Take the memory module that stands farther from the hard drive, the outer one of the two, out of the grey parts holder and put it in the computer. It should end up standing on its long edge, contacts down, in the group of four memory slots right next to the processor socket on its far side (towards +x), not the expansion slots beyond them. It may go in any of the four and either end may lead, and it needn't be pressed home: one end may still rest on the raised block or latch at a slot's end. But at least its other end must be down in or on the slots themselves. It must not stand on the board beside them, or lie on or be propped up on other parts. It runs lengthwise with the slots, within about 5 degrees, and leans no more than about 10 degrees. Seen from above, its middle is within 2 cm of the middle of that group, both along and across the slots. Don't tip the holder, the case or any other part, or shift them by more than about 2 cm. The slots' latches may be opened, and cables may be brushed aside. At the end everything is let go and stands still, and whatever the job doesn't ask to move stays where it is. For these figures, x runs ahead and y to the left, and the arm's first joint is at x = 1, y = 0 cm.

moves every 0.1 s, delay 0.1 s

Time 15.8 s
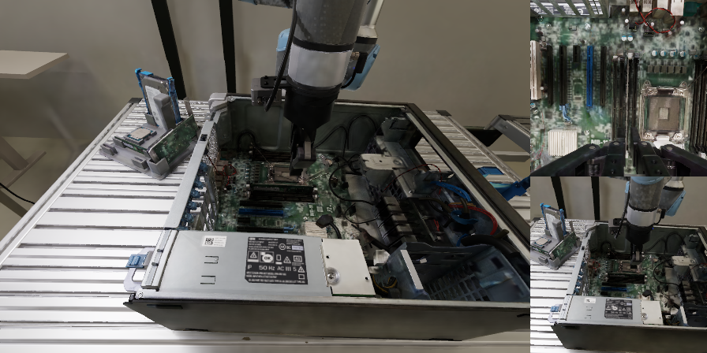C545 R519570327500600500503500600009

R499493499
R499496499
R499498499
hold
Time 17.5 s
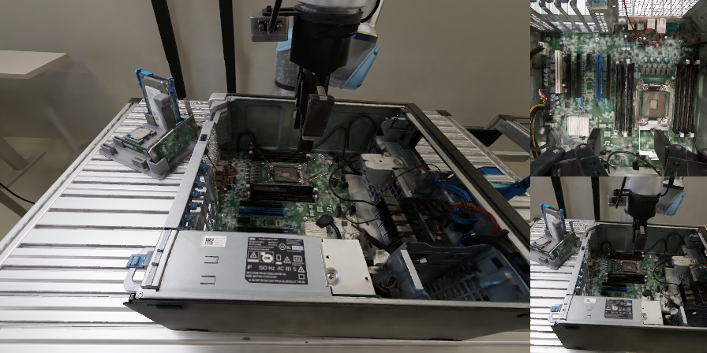C545 R518552326500600500503500600060

R500498500
hold
hold
hold
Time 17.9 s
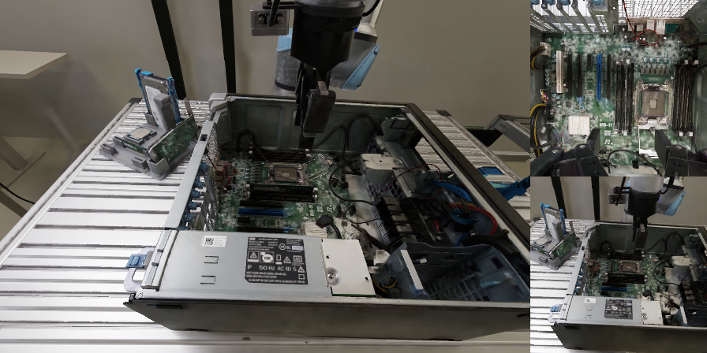C545 R518551326500600500503500600061

hold
hold
hold
hold
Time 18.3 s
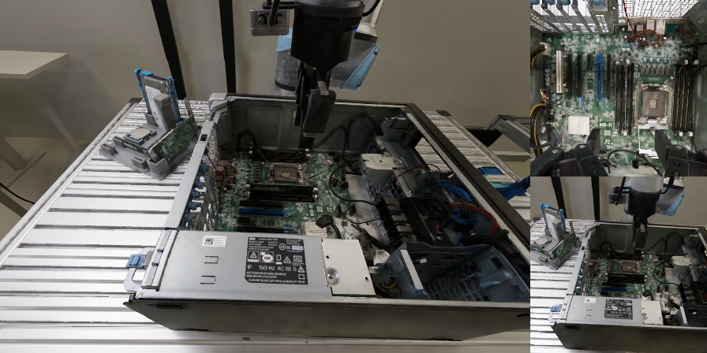C545 R518551326500600500503500600061

hold
hold
hold
hold
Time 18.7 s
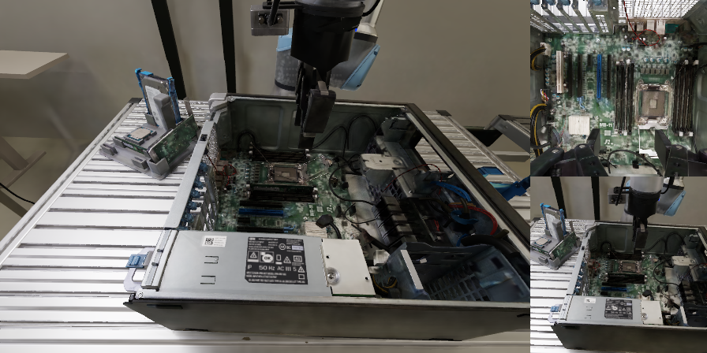C545 R518551326500600500503500600061

hold
hold
hold
hold
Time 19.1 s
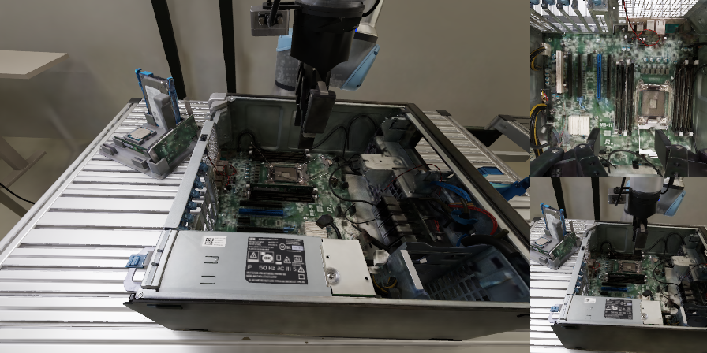C545 R518551326500600500503500600061

done
